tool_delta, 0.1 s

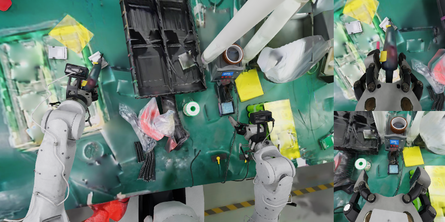R 442 764 10, -12 60 79, 99 -2 16, 120. L -173 828 116, 10 81 58, 98 0 -17, 48. Camera 965, 16 99 2, 99 -16 0

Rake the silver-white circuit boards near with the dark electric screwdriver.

L479493491500499500457
